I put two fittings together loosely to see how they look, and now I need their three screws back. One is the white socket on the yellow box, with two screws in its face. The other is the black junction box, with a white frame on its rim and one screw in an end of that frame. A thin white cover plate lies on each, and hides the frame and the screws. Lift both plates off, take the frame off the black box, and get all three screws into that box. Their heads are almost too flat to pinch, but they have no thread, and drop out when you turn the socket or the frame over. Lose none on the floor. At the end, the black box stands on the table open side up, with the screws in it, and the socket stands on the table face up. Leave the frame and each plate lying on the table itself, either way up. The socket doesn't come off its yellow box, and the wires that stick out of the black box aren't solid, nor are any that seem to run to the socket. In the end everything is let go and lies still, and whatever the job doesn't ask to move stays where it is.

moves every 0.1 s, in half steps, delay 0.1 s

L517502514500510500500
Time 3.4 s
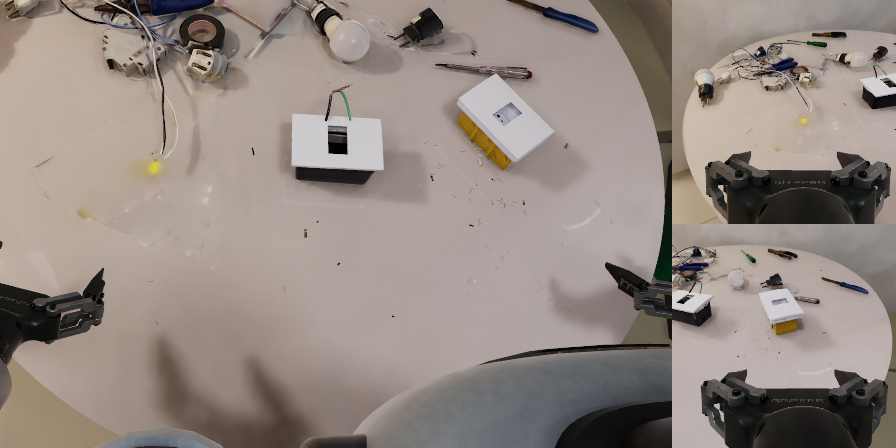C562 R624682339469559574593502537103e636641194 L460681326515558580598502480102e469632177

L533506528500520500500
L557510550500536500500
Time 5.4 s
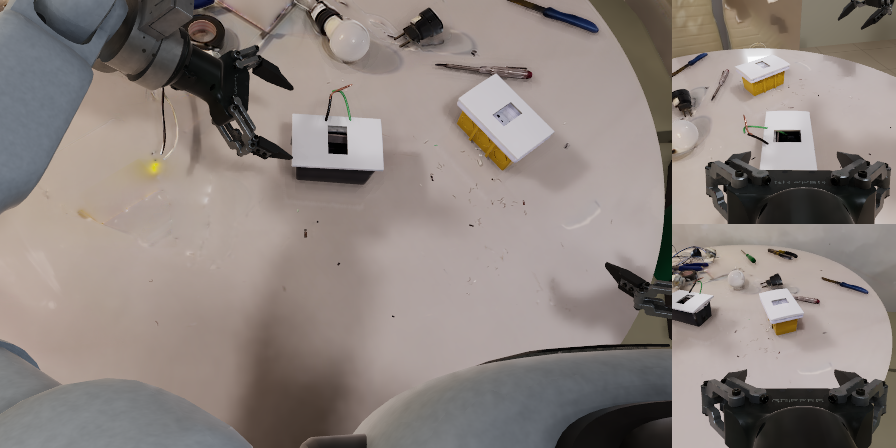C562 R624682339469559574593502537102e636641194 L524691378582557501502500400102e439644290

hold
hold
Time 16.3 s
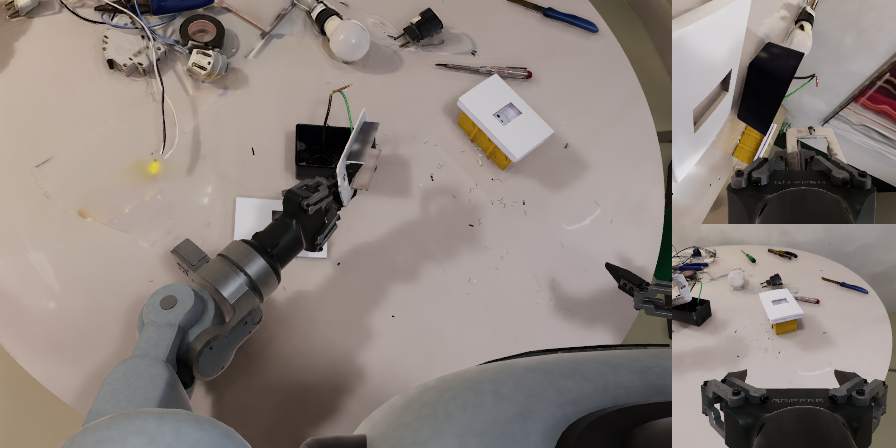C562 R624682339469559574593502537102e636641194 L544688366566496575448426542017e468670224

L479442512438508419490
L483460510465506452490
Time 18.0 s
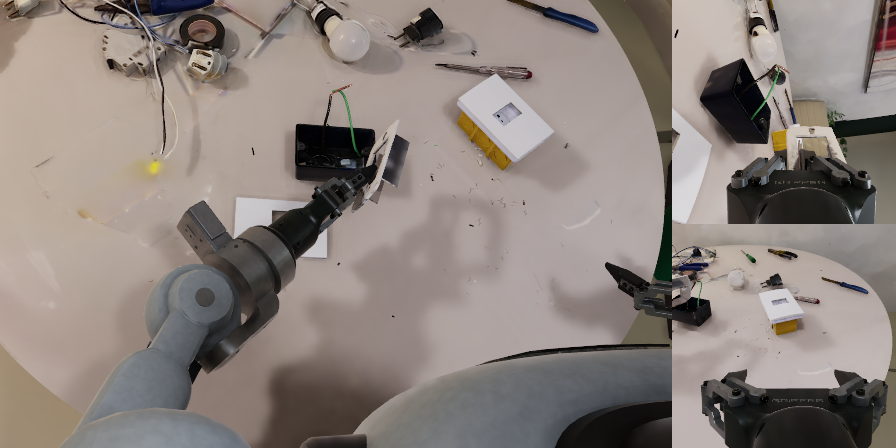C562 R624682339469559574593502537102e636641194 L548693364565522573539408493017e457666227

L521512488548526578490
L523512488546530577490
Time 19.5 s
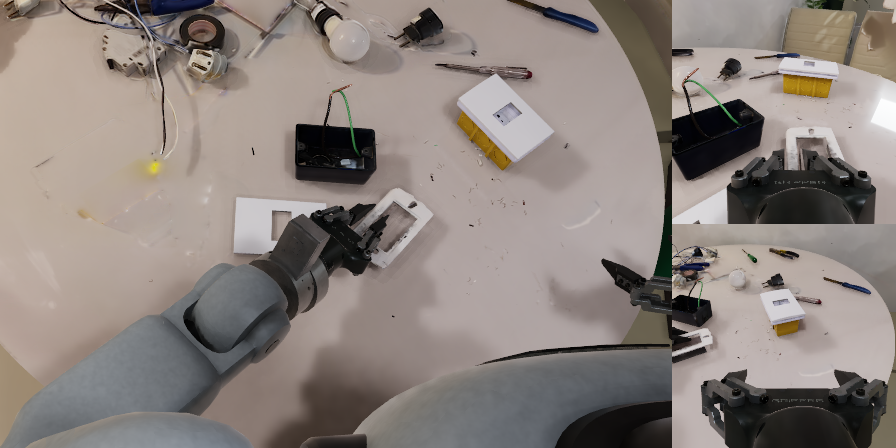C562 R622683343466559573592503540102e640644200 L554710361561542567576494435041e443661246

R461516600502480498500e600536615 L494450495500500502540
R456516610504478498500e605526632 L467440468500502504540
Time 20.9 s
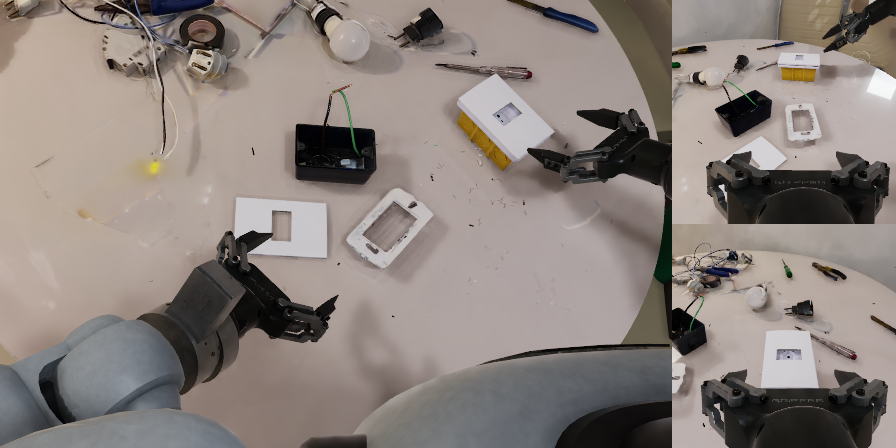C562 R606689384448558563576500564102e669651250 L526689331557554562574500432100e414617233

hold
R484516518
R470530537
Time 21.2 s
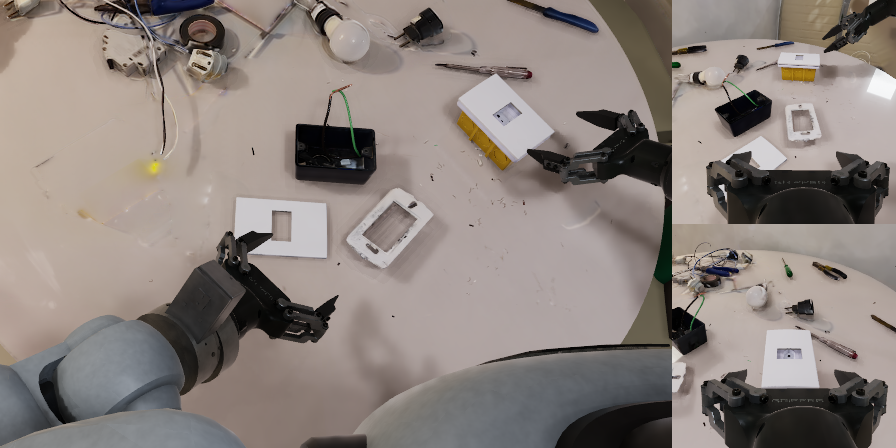C562 R605691385448558562577500564102e668652252 L526689331557554562574500433100e414617233

R456540552
R454546557e479522564
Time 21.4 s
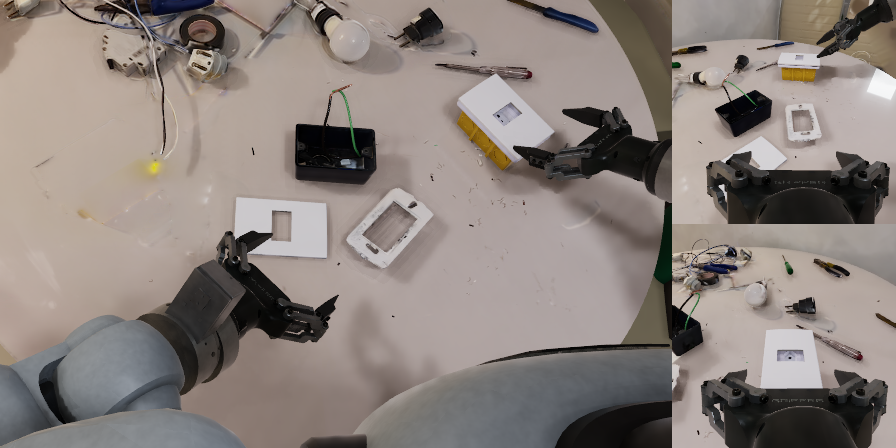C562 R599696391448558563577500564102e665655259 L526689331557554562574500433100e414617233

R463538544e489510551
R477526528
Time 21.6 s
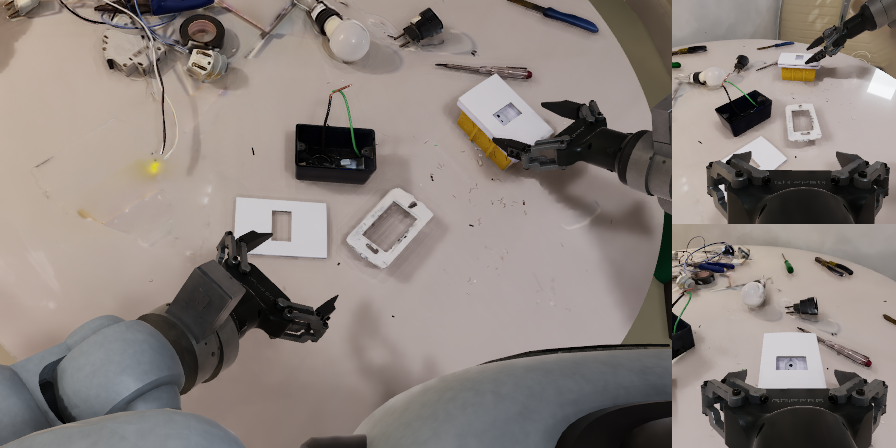C562 R596700395448558562576500564102e664656263 L526689331557554562574500433100e414617233

R488510515
R495500508
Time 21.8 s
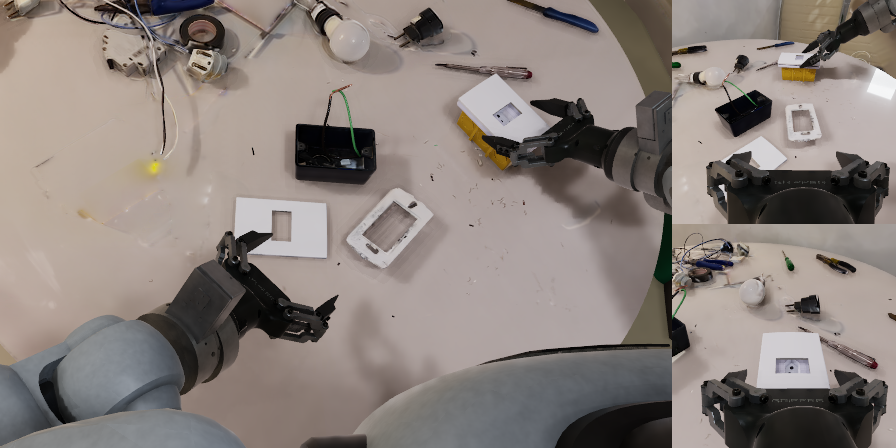C562 R595701396447558562576500564102e663656264 L526689331557554562574500433100e414617233

R500496504
R500498504
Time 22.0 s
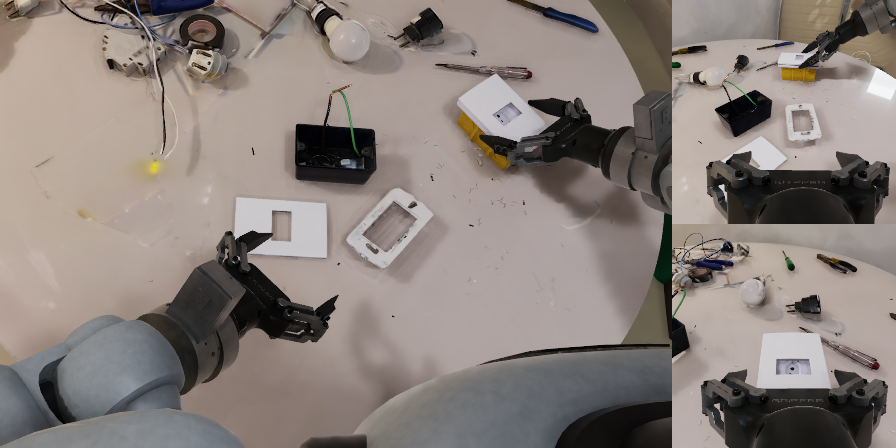C562 R595701396448558562577500564102e663657264 L526689331557554562574500433100e414617233

R500498504
R500496502
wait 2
R500498502500500500460
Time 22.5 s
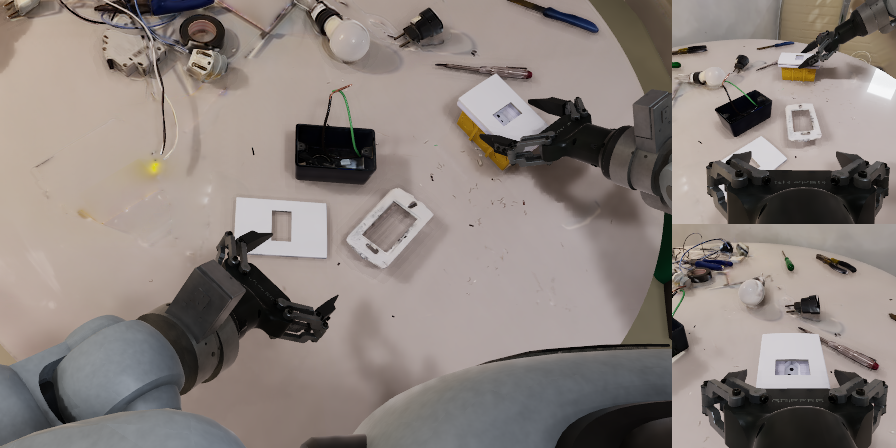C562 R595701396448558562577500564098e663657264 L526689331557554562574500433100e414617233

R500498500500500500460
R500498500500500500469
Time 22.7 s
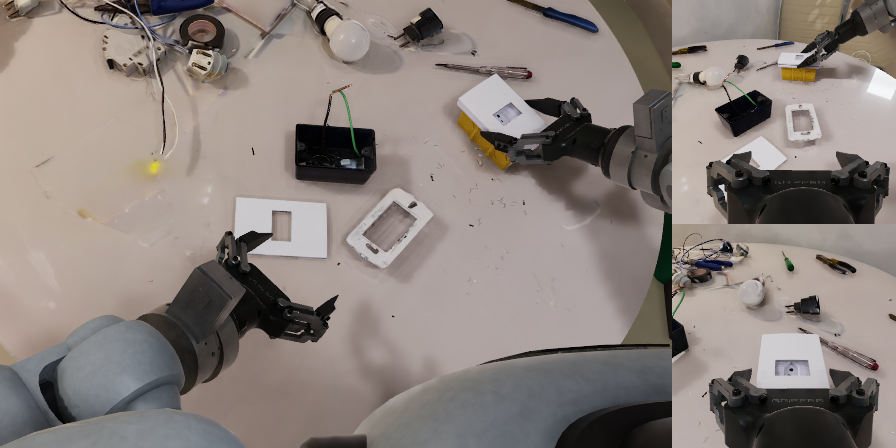C562 R595701397448558563577500564080e663657264 L526689331557554562574500433100e414617233

R500500500500500500483
R500500500500500500483
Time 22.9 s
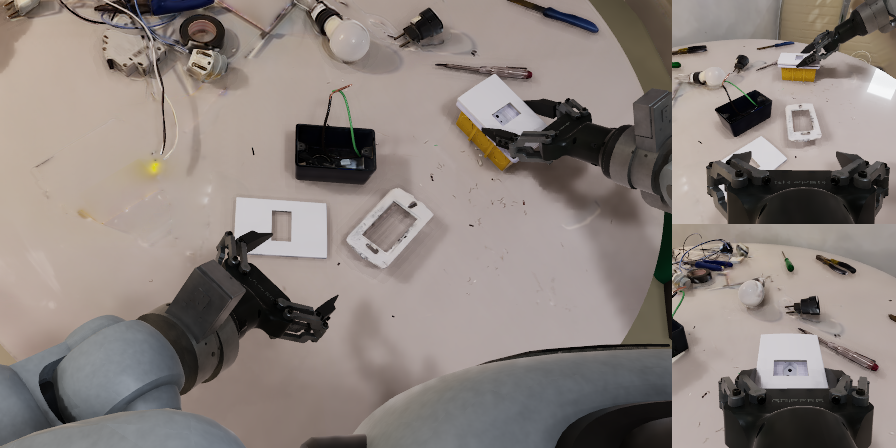C562 R595701397448558563577500564080e663657264 L526689331557554562574500433100e414617233

R500500500500500500483
R514476503
R530452505
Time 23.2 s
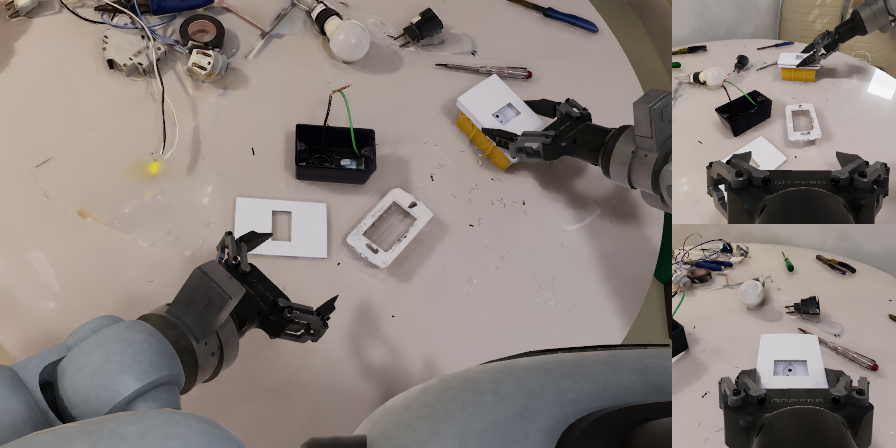C562 R595700396447558562576501564080e664656264 L526689331557554562574500433100e414617233

R580460519
R620484529e549446509
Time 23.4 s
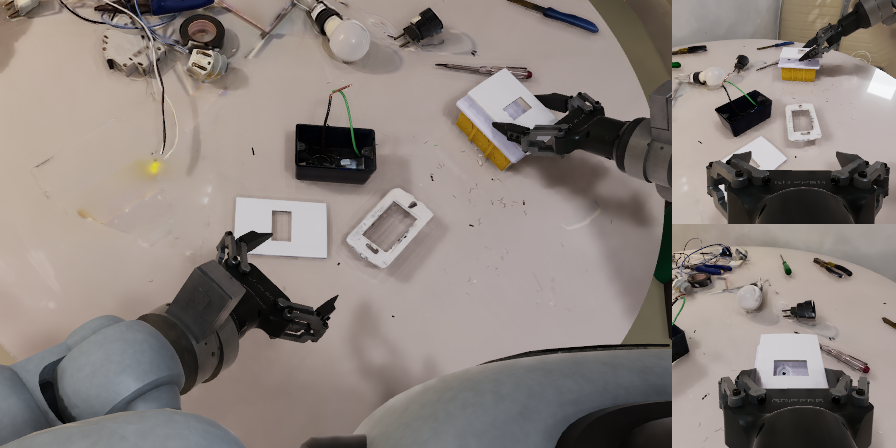C562 R604694398446557562576501565080e669651265 L526689331557554562574500433100e414617233

R640520531e543450513
R634538528
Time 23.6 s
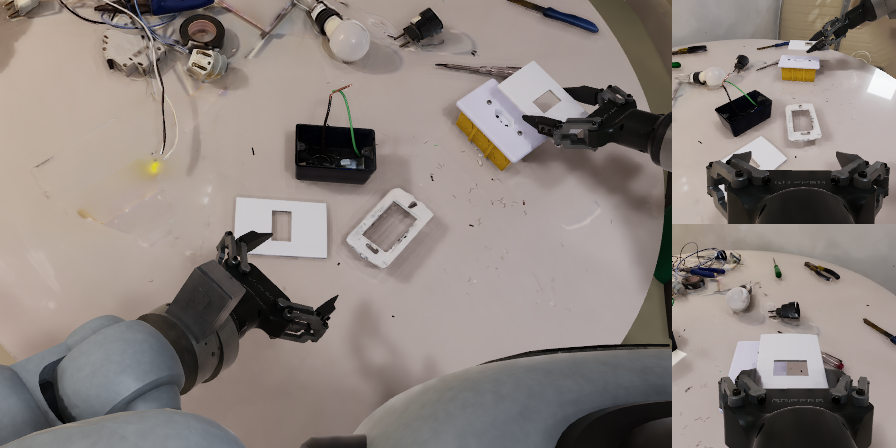C562 R617696401446557562576500565080e672647266 L526689331557554562574500433100e414617233

R589576517
R551604511
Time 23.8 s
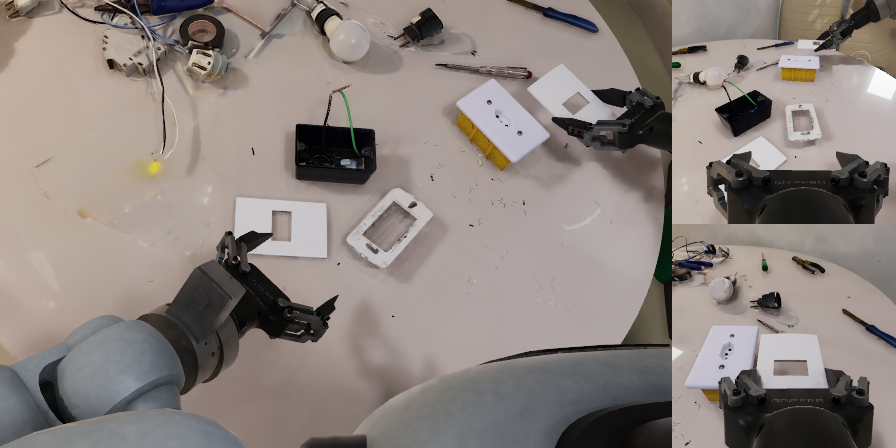C562 R625701403448557563576498565080e672647267 L526689331557554562574500433100e414617233

R514592499
R506560499
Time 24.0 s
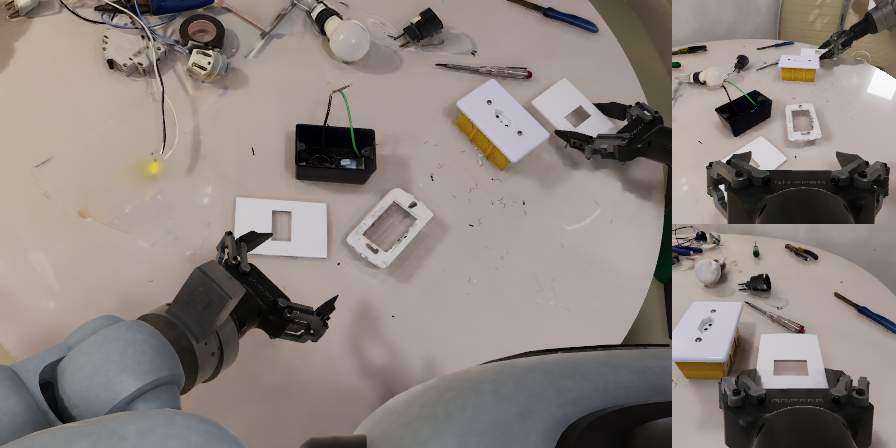C562 R626712403448558563576500564080e670649269 L526689331557554562574500433100e414617233

R504522502
R500508500
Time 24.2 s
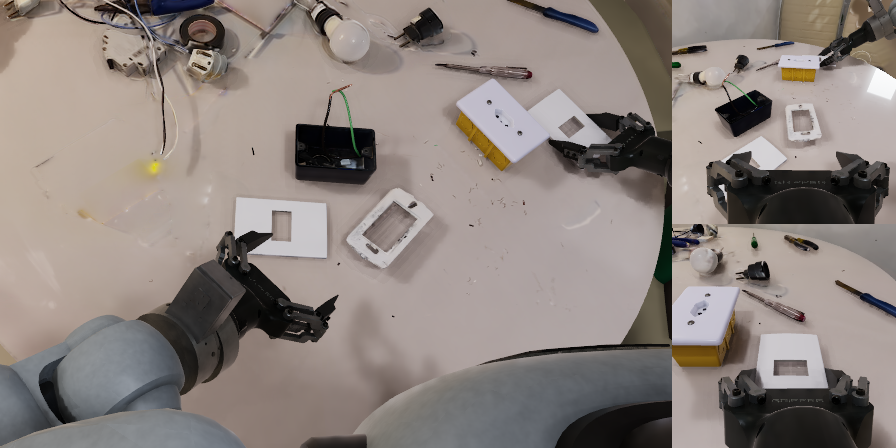C562 R627714403448558563577500564080e669650269 L526689331557554562574500433100e414617233

hold
hold
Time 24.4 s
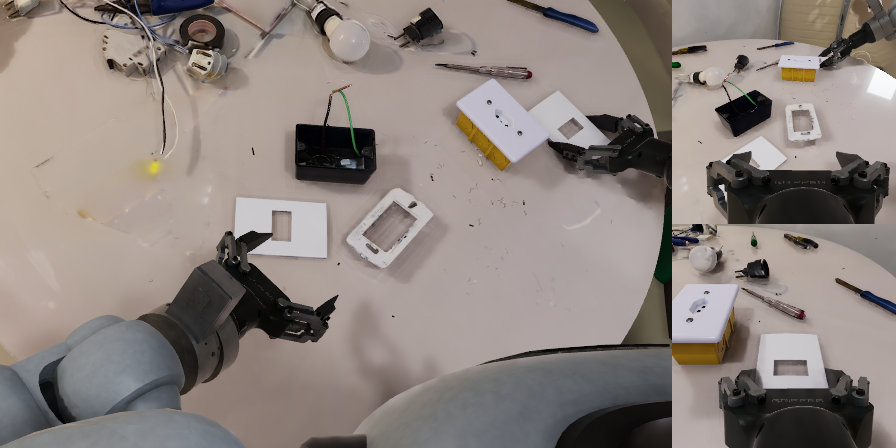C562 R627714403448558563577500564080e669650269 L526689331557554562574500433100e414617233

R500502500500500500523
R500500500500500500523
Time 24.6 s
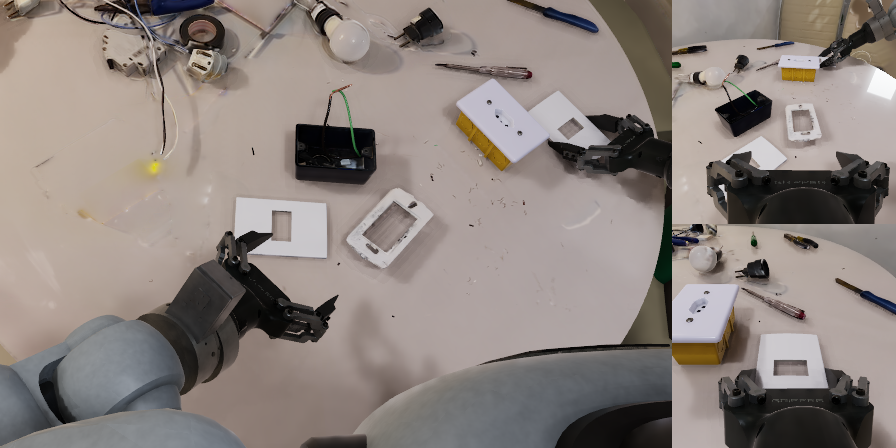C562 R627714403448558563577500564089e669650269 L526689331557554562574500433100e414617233

R500466500500500500518
R500432500500500500506
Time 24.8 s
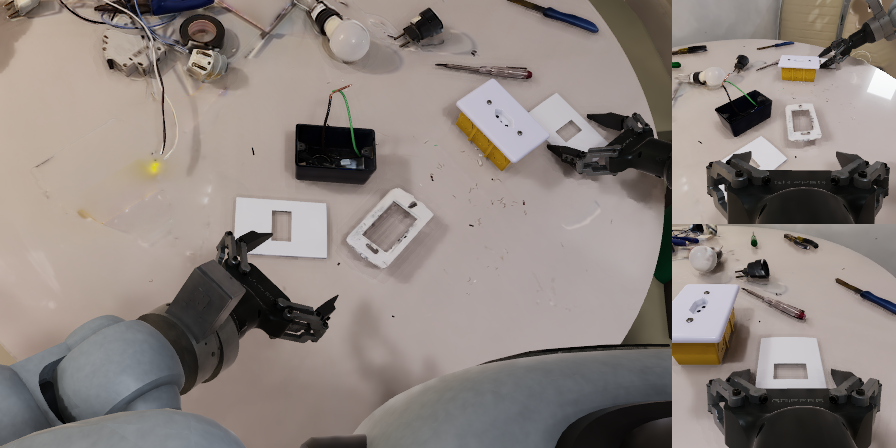C562 R626713403448558562577501564100e670649268 L526689331557554562574500433101e414617233

R480406476511500507500
R457402449520500516500
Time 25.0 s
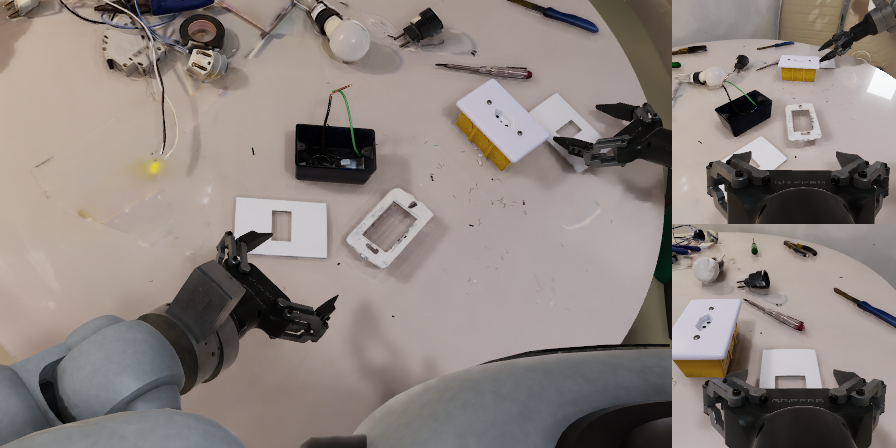C562 R625702402447554565577500563101e672648264 L526689331557554562574500433100e414617233

R431446412529498525500
R418472397537500528500
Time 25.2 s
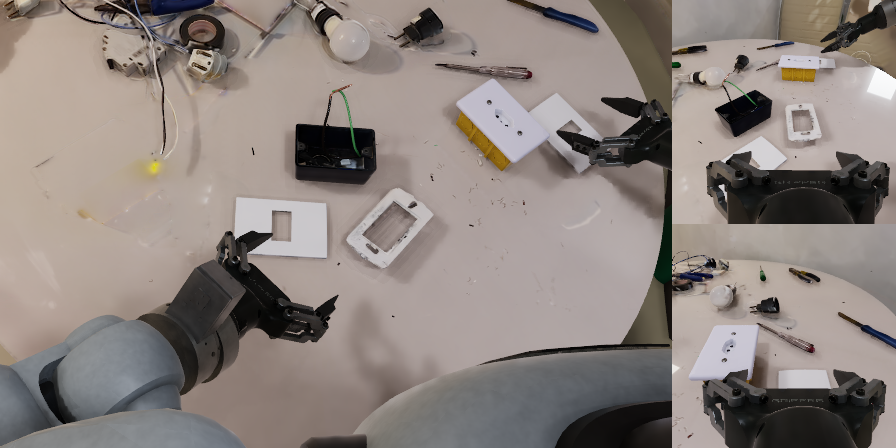C562 R617693392441537572577498564101e670649251 L526689331557554562574500433100e414617233

R428502402525502527500
R446498426520500520500e450528420
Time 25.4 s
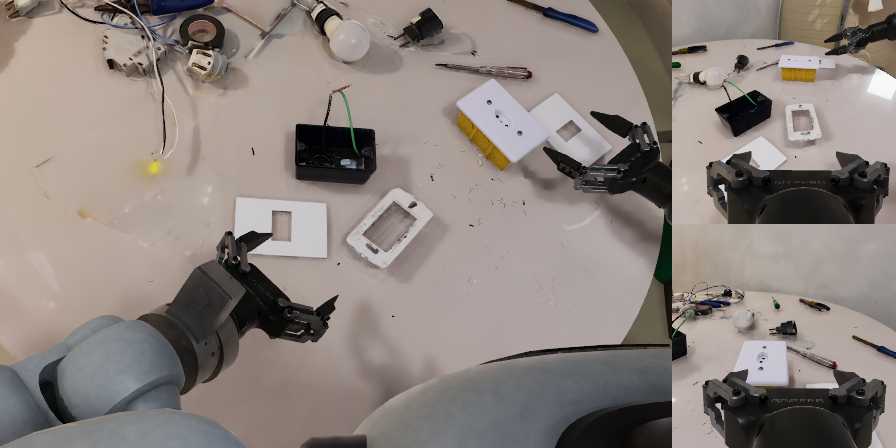C562 R609693383438525575577499564101e665652241 L526689331557554562574500433101e414617233

R478496465511500509500e470518461
R493502487
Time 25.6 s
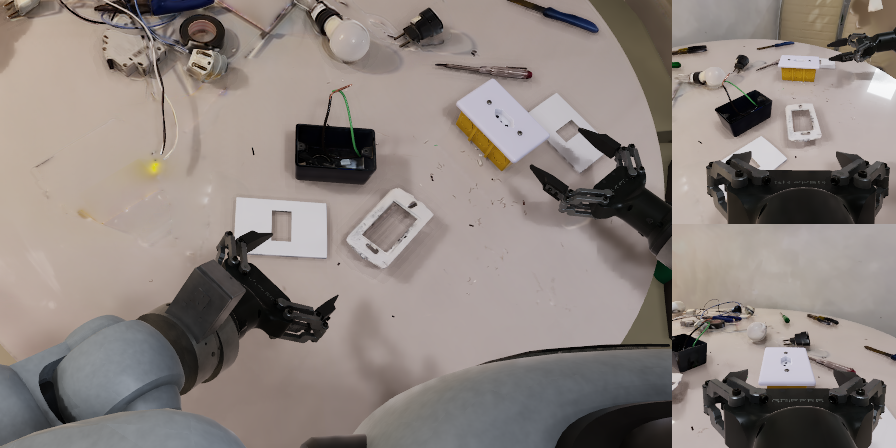C562 R607694380438521575577500564101e663653238 L526689331557554562574500433101e414617233

R504496500
hold
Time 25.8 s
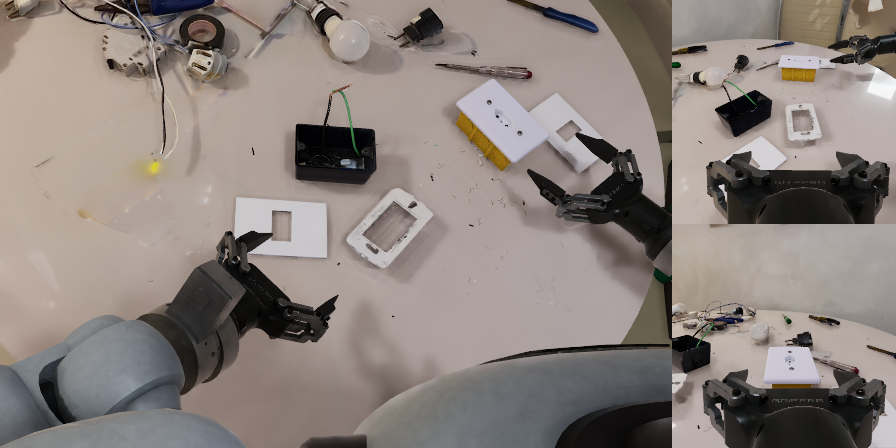C562 R607694380438521575577500564101e663653238 L526689331557554562574500433100e414617233

hold
R484508522
R467518547
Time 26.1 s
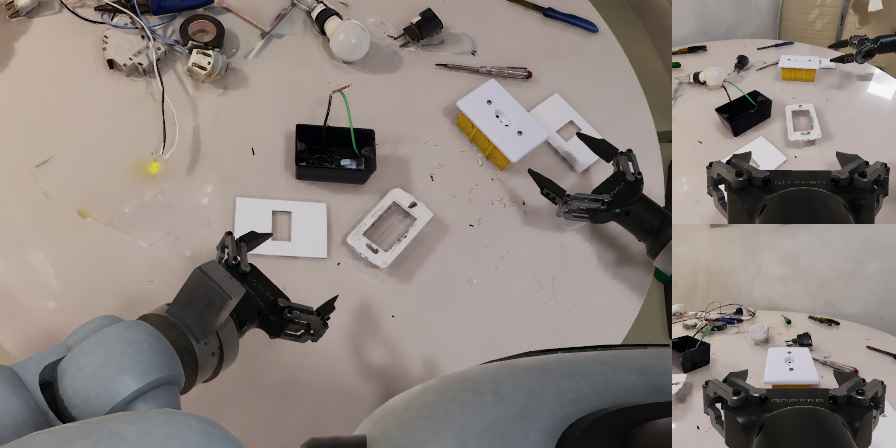C562 R606694381438521575577499564101e662655240 L526689331557554562574500433100e414617233

R453528561500498500500
R449538567
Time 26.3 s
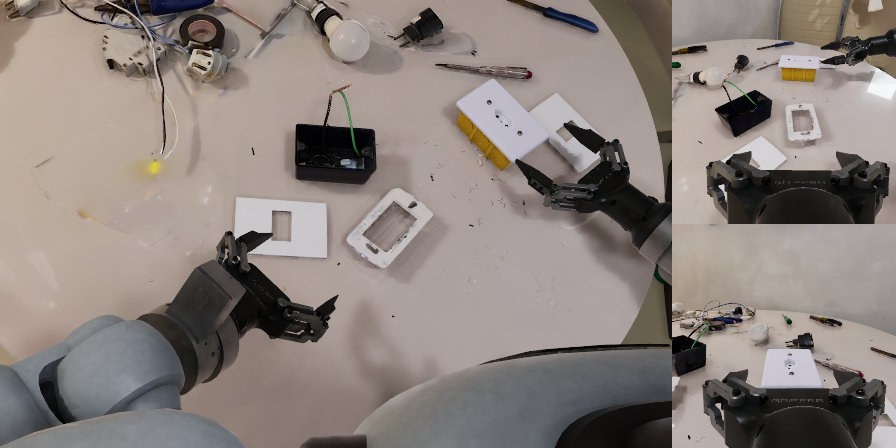C562 R600697389437521575576499565101e659659247 L526689331557554562574500433100e414617233

R460532552
R472524535
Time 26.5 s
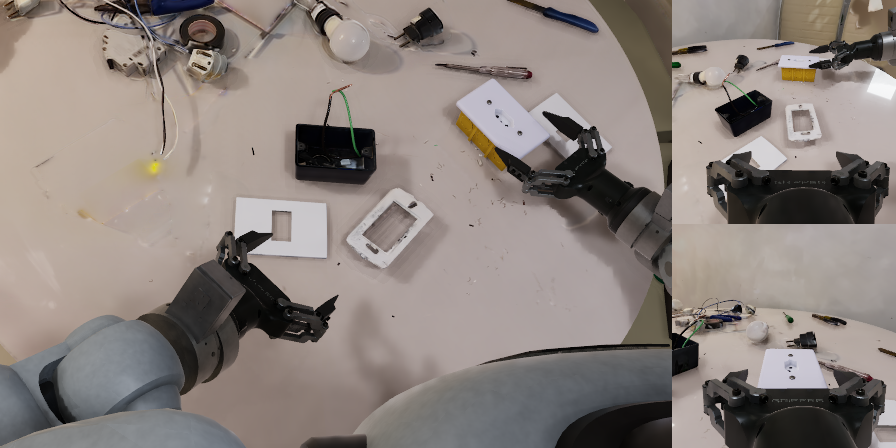C562 R596700394437521574576499565101e656662252 L526689331556554562574500433101e414617233

R488514519
R497506508
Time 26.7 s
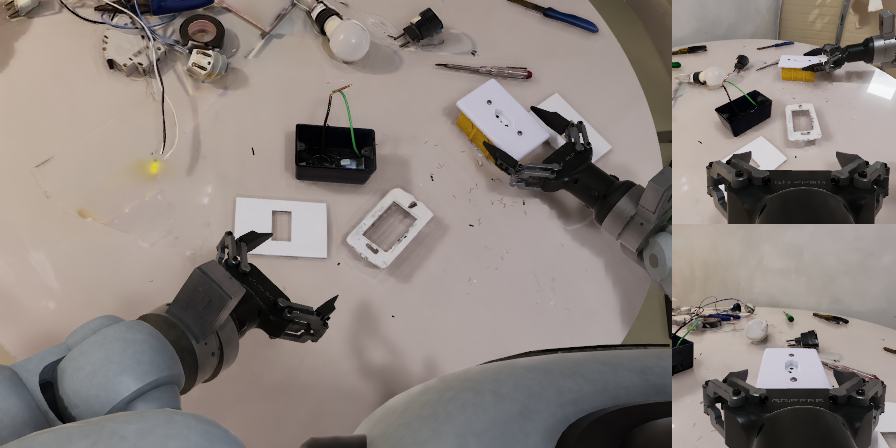C562 R595701395437521574576499565101e655663253 L526689331557554562574500433101e414617233

hold
hold
